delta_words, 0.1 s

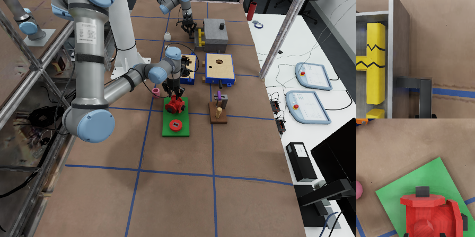R -18 857 769, 1 100 0, 89 -1 -45, 42. L 114 919 1560, 19 98 -1, -98 19 4, 17. Camera 986, 1 82 58, 100 -1 0

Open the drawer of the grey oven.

R close 1 L left 23 up 2 tipleft 1 close 17
